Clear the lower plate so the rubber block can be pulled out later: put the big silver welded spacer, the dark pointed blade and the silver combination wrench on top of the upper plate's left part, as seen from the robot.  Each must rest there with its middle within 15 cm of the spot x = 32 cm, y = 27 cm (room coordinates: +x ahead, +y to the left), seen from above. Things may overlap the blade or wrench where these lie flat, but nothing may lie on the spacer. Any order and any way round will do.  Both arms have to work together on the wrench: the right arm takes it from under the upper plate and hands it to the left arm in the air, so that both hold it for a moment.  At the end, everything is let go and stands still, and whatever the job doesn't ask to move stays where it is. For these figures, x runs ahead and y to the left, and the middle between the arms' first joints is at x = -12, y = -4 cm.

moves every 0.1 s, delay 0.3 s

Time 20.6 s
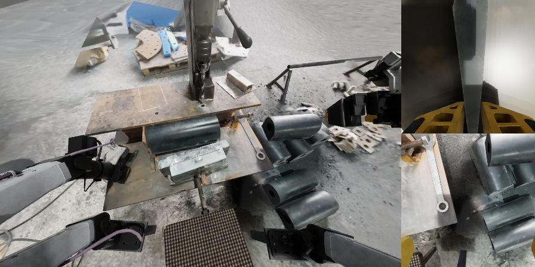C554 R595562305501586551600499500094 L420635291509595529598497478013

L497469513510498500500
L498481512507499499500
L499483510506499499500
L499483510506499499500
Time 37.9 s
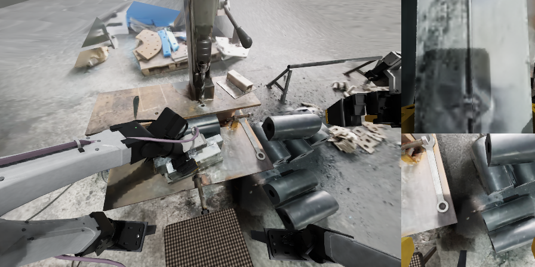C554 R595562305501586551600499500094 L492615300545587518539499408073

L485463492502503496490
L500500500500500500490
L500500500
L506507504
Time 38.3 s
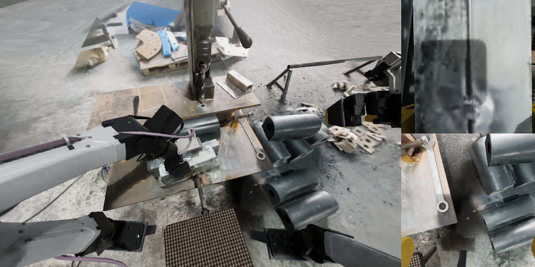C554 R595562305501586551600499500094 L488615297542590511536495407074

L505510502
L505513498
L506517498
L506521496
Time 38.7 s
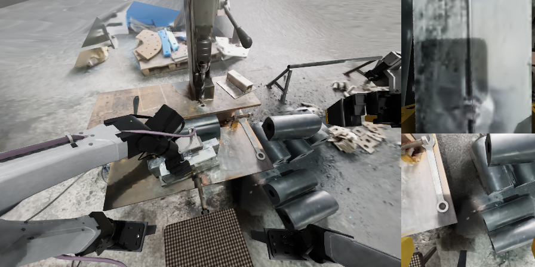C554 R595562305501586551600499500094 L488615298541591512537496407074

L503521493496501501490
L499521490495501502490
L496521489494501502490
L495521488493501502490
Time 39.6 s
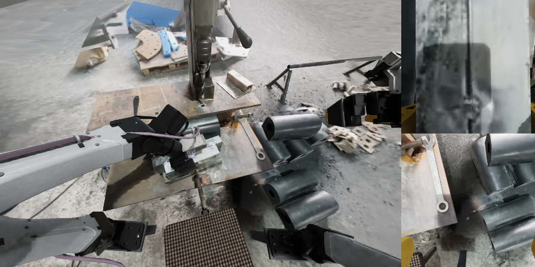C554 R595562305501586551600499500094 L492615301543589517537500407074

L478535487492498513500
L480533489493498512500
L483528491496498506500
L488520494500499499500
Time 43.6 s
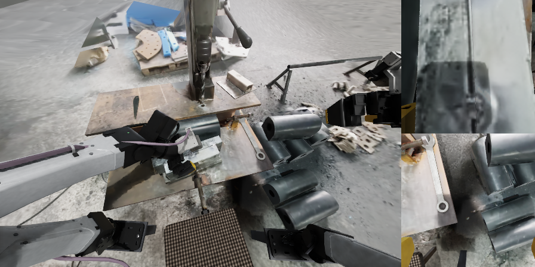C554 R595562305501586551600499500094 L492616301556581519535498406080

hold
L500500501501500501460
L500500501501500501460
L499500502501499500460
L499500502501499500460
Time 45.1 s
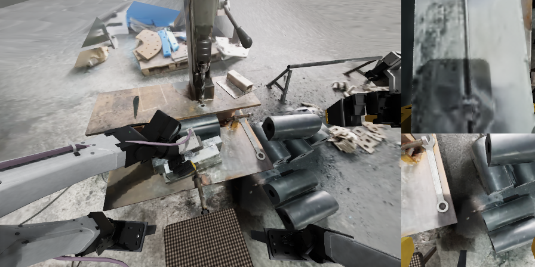C554 R595562305501586551600499500094 L492616301554582519534499406075

L505478507504500495490
L505479507504500495490
L506479507504500495490
L506479507504500494490
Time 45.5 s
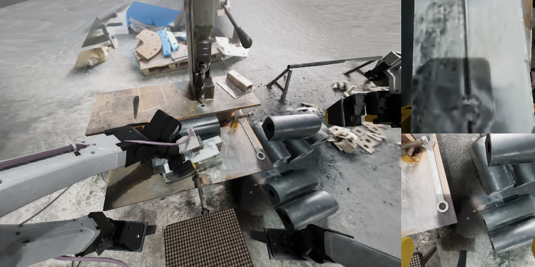C554 R595562305501586551600499500094 L492616301554582518534499406074

L507479507504500494490
L507480506503500494490
L508480506504500494490
L509480506504500494490
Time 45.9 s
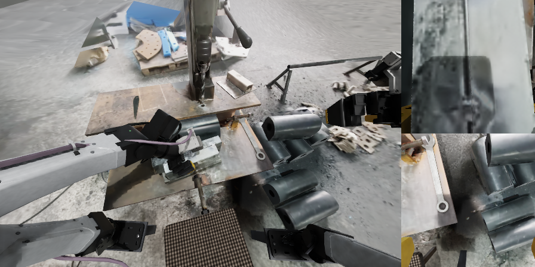C554 R595562305501586551600499500094 L491616301552583518534499406074

L509481505504501494490
L509481505504501494490
L509481505504501494490
L509482504504501494490
L509482504504501494490
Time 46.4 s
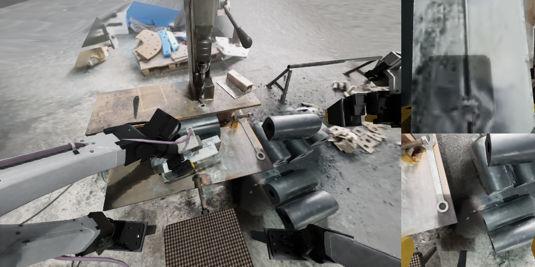C554 R595562305501586551600499500094 L491616301552584518535499406074

L509482504504502494490
L509482504504502494490
L509482504504502494490
L509482504504502494490
L510482504504502494490
L510482503504502494490
L510482503504502494490
L510482503504502494490
L510482503504502494490
L510482503504502494490
L510482503504502494490
L510482503504502494490
L510482503504502494490
L510482503504502494490
L510482503504502494490
L509480503504502494490
L509479503504502494490
L508476502504502493490
L507473501505502493490
L506469500506503493490
L505465499506503493490
L504460498507503492490
L504456497509504491490
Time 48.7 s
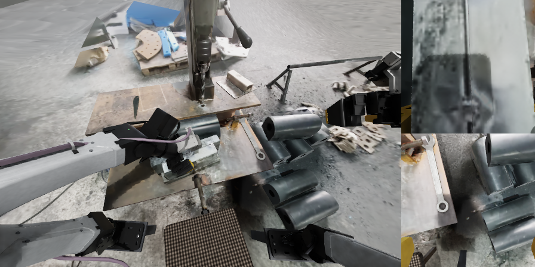C554 R595562305501586551600499500094 L490616301551584518536498407074

L503452496510505490490
L504448496511505489490
L503443496512506488490
L503439496512507487490
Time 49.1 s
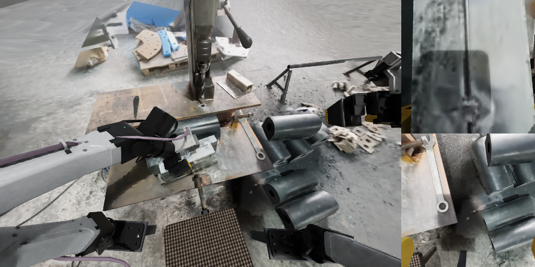C554 R595562305501586551600499500094 L486615300548586517538497408074

L502436496513508487490
L503435497513509486490
L504436496513509485490
L504438494513510485490
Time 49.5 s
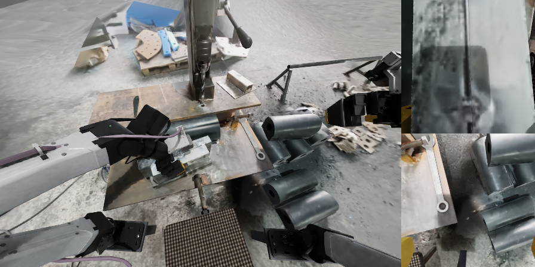C554 R595562305501586551600499500094 L480611297545588517541497409074

L504441492512510486490
L504442491511510487490
L505444491511510487490
L505444492511509486490
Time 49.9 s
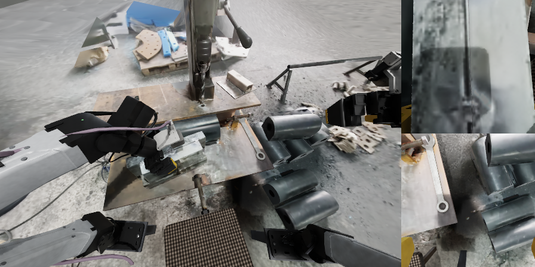C554 R595562305501586551600499500094 L475604297545587519542498409074

L505444493512509486490
L505444493511508486490
L505445493511508487490
L505446492511508487490
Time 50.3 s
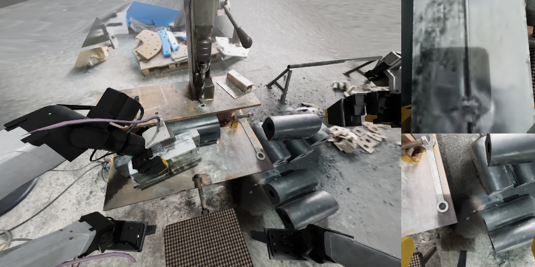C554 R595562305501586551600499500094 L470597295545587520543498410074

L506448492510507487490
L506449492510507487490
L506450492510507487490
L506450493510507487490
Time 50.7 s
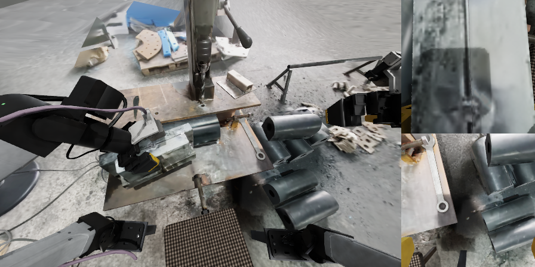C554 R595562305501586551600499500094 L464588294544587523546500411074

L506451493510506487490
L506452494510505488490
L506453495510504488490
L505454496509502488490
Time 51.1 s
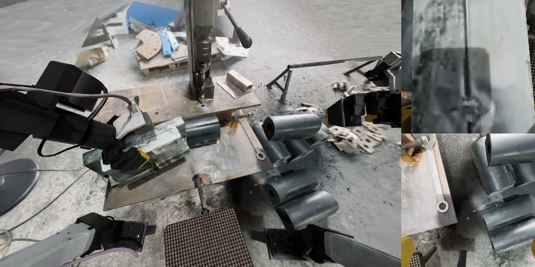C554 R595562305501586551600499500094 L459581293543586526550500414074

L504456498509500488490
L503458500509499489490
L504461502508498489490
L505463503507498490490
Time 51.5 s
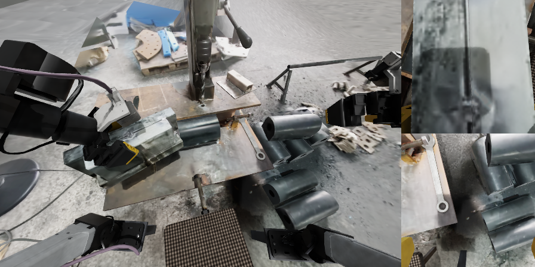C554 R595562305501586551600499500094 L455574293542586530556502417074

L507469503506499490490
L509474504505500490490
L512481505505503491490
L515485504504505491490
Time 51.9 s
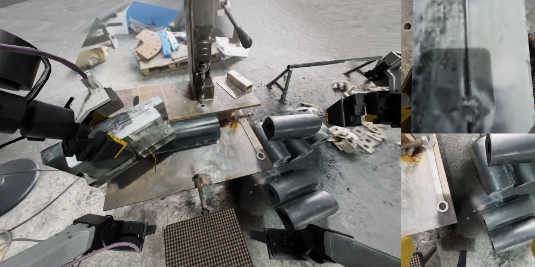C554 R595562305501586551600499500094 L450565294539584538565505424074

L517487504504507492490
L517487504504507492490
L517486504504507492490
L517486504505507492490
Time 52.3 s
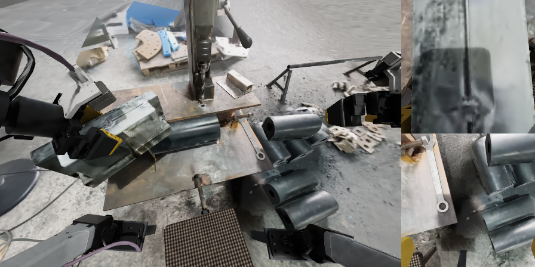C554 R595562305501586551600499500094 L449564294538583540568504426074

L517486505505507492490
L517487505505508492490
L517487505505508492490
L511486511505503492490
L505486518505499492490
L497485526505494492490
L493485532506492492490
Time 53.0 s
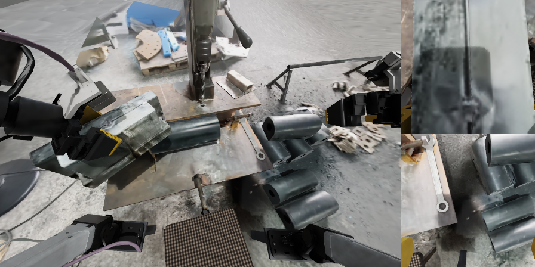C554 R595562305501586551600499500094 L449564294538584540568504427074

R496509504501499500500 L488484537507489493490
R491517509502498500500 L485484540507487493490
R490517506 L493484531507491494490
R488521505501498501492 L492483531507490494490
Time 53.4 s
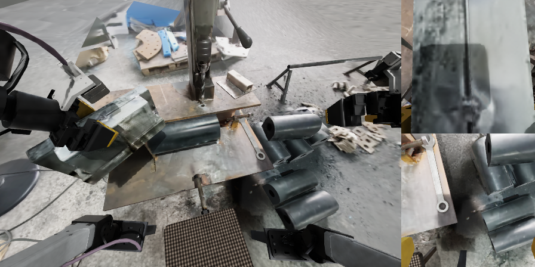C554 R595562306501586552600499500094 L443563300532583545579503438074

R487523508503498500492 L489482533508489494490
R489521505 L493481529509492493490
R487525507501498500494 L489480533510490495490
R486529511503497500494 L486478534510488497490
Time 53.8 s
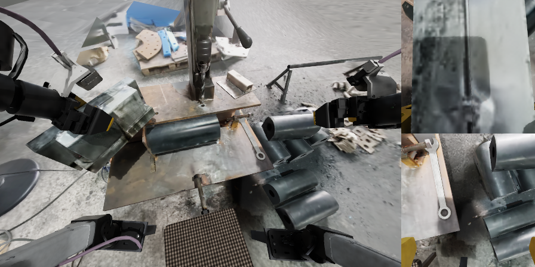C554 R591570310499584554600499503087 L435564308524584549588502453074

R485529508502497500500 L488478532510489497490
R485531508502497500494 L485477534510488498490
R484531510503497500494 L482476536511486498490
R486529508502498500500 L484475532511487499490
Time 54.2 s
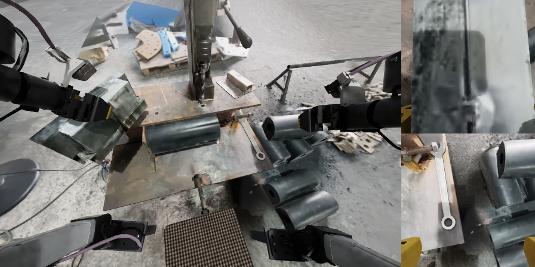C554 R587577314496582557600500507081 L430564316518584552594501466074

R485531508502498500493 L481474534512486500490
R484533511503497500494 L478472534512484501490
R486531508 L480471531512486501490
R486534508500498500494 L477470533512484502490
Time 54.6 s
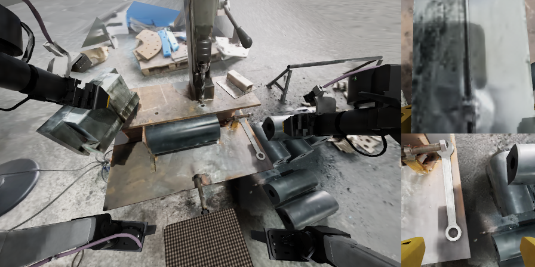C554 R582587319493580560599500511074 L423565324510584553598499482074

R485538512501497500494 L474469534513483503490
R486537509 L476469530513484504490
R485540508499497500494 L478476525512486505490
R484538511501497500494 L481482521511487506490
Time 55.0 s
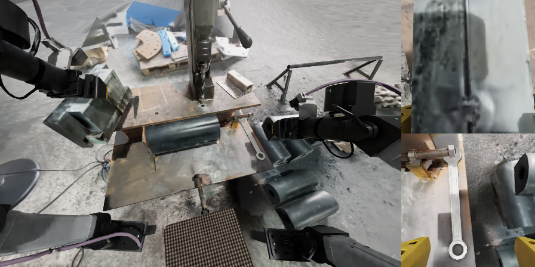C554 R576597325489575566599500516064 L416566334502585553600497501074

R486536508 L485483516510490506490
R487538506498497499495 L489488512510493506490
R487535509500497499495 L491493508509495506490
R486536508501497499494 L493500504507497506490
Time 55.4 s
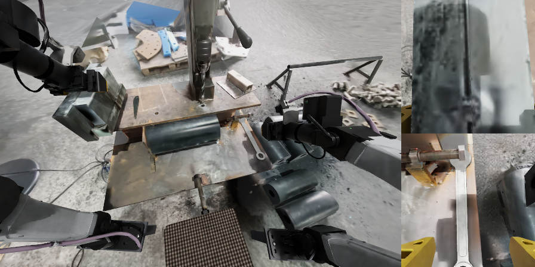C554 R572606329486573567598500519058 L411569340496585553599497513074

R487535505 L495505499505498506490
R492527501498499499500 L496502495504498506490
R497517498 L496498495505498506490
R500500500500500500500 L500500500500500500490
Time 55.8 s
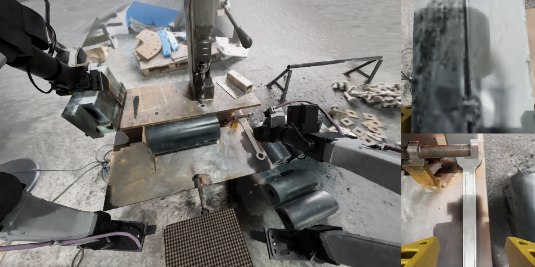C554 R566617334483570569597500524050 L410574344494584554599497516074

R500500500 L500500500500500500490
L500493500
L501494500
L501489501
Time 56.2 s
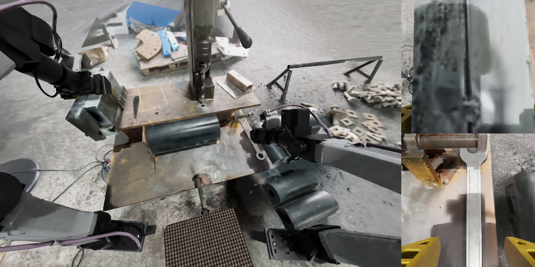C554 R566619334483571568597500524050 L409575344495584553599495517074

L501484501
L501479501502500502490
L501475502504500502490
L501472503505500503490
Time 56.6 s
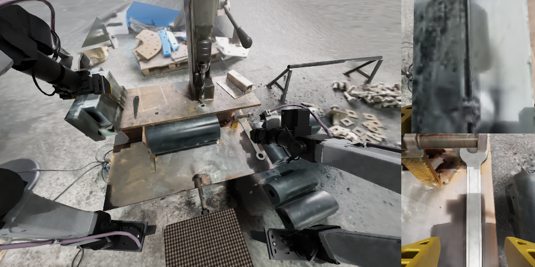C554 R566619334483571568597500524050 L409574343496586551598495517074

L501469503506501503490
L501465504508501504490
L501462504509501504490
L500459504510501505490
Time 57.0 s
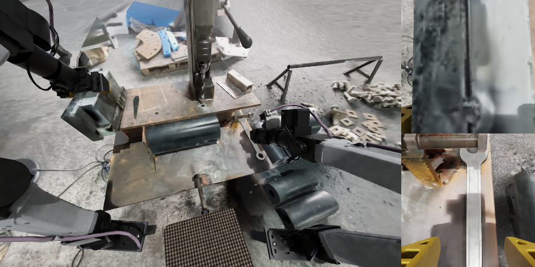C554 R566619334483571569597500524050 L410573343497589546598494518074

L500455505511501505490
L500459505512501505490
L500465504512501505490
L500471502511501505490
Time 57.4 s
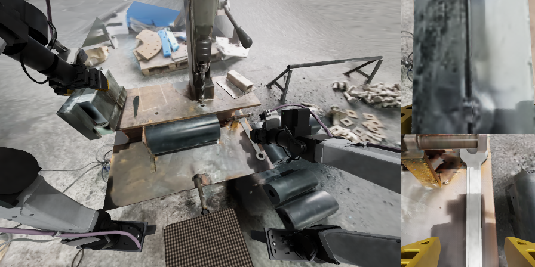C554 R566619335483571569597500524050 L410570343498590544598494518074

L500475501509500505490
L500475501509500505490
L500477502510500506490
L500479502512500508490
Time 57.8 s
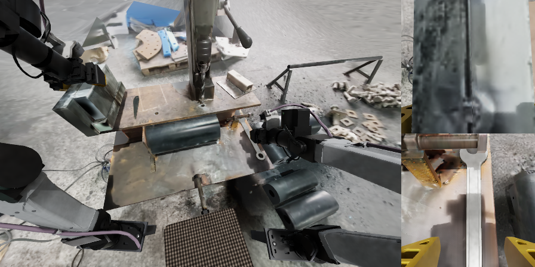C554 R566619335483571569597500524050 L410567344498589546598493518074

L499483502513500511490
L500487498513500513490
L501484487510499512490
L504475479510500511490
L504469479511500509490
L503473482511500509490
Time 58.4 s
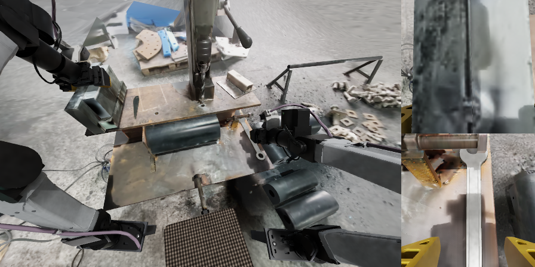C554 R566619335483571569597500524050 L408573350494587549598496518074

L502473485510500508490
L502477487509500508490
L502480488508500508490
L502482488508500508490
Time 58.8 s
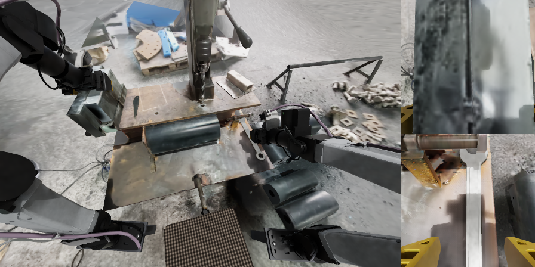C554 R566619335483571569597500524050 L408575348493586551598498518074

L501485488507500507490
L501488488506500507490
L502491488506500507490
L502490488505500507490
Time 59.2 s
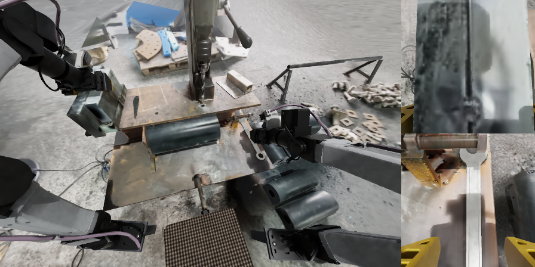C554 R566619335483571569597500524050 L408574348492585552598498518074

L502491488504500506490
L502491488503500506490
L503491488503500506490
L503491488503500506490
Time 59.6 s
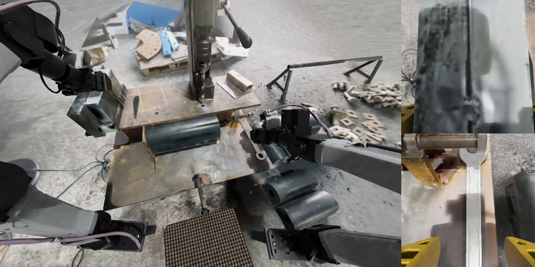C554 R566619335483571569597500524050 L408574348492584554598498518074

L502491488503500506490
L500491488503500506490
L500491490502500505490
L499491494502500504490
L498491498502500503490
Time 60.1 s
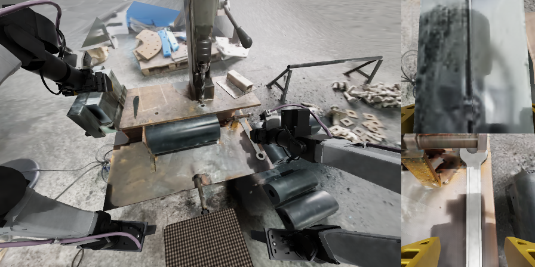C554 R566619334483571569597500524050 L409574347490583555598500517074

L498490498502500503490
L498490498502500503490
L498494499502500503490
L498496499502500503490
L498499499502500503490
L498503500502500503490
L497503501
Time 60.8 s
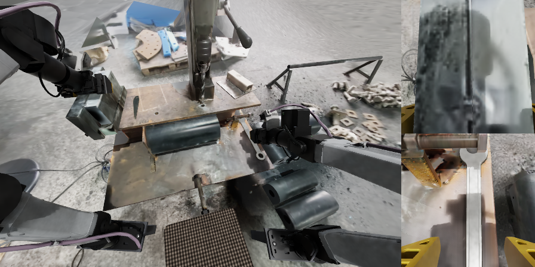C554 R566619334483571569597500524050 L409574345490583555598500517074

L497504501
L497504502
L497504502
L497504501
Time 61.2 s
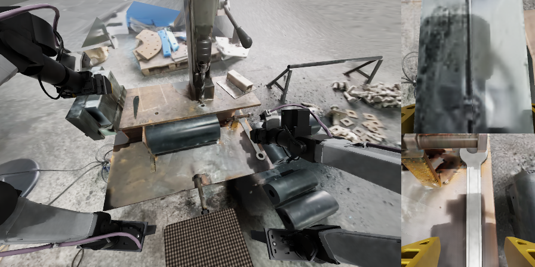C554 R566619334483571569597500524050 L409574345490581557598500518074

L497504501
L497503501
L497503501
L498503501
R501509499 L498496500499500502521
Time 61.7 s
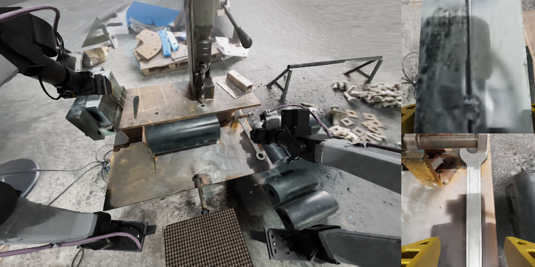C554 R566619334483571569597500524050 L409574345490581558598500518074

R501519499 L498489499499500502521
R502533496497500499500 L499482497498500501518
R503545494495500499500 L503522496483500495500
R503545493495501499500 L503562507469501491500
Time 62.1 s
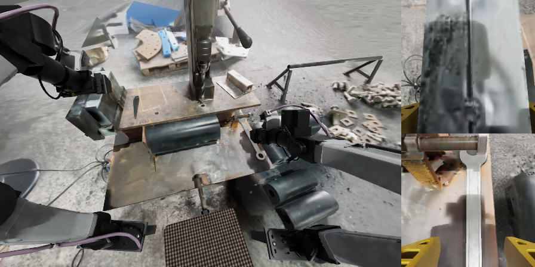C554 R566619335483569570597500524050 L408567346487575564598502518084

R503542494496501499500 L503574514465501490500
R503532496497501499500 L504569513467501490500
R503526496497500499500 L505564509470501490500
R502516498 L504571515470501490500
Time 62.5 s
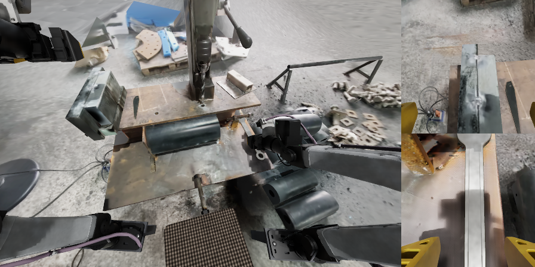C554 R566631334483570569597500524050 L408539339481560578598505520093

R502510498 L502582522469501490500
R502506499 L501591528468501490500
R502505499 L500595529467501489500
R502505499499500500460 L501595528467501489500
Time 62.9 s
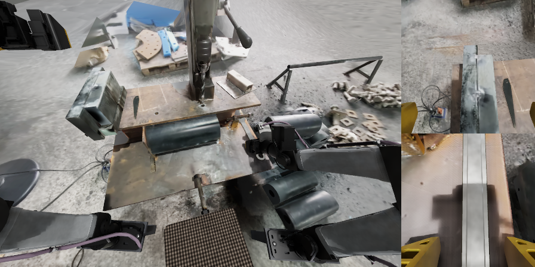C554 R566638333484571568597500523050 L410530334481559579598506520093

R502505499499500500460 L500595528467501489500
R502505499499500500472 L500590527469501490500
R500504499498500500480 L500575525474501492500
R500504498498499500480 L500555521482500493500
